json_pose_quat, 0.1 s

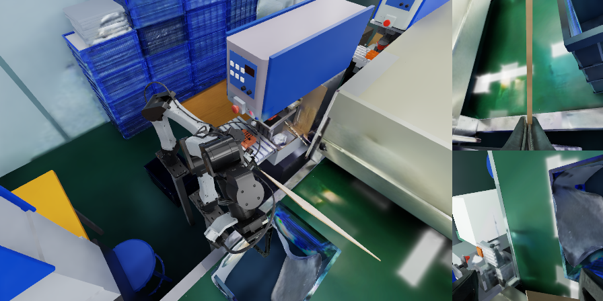R -50 -464 581, -9 -69 -72, 11 71 -69, 73. L 240 -212 324, 40 -79 -47, -84 -11 -53, 4. Camera -205 -539 1164, 38 47 -80, 78 -63 0
{"right": {"position": [-0.050, -0.464, 0.581], "rotation": [0.023, -0.066, -0.925, 0.373], "gripper": 0.073}, "left": {"position": [0.240, -0.212, 0.324], "rotation": [0.114, 0.551, -0.656, 0.503], "gripper": 0.004}}

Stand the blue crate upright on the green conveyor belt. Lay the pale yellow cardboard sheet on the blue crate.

{"right": {"position": [-0.051, -0.464, 0.581]}, "left": {"position": [0.254, -0.247, 0.323], "rotation": [0.054, 0.416, -0.693, 0.586], "gripper": 0.000}}
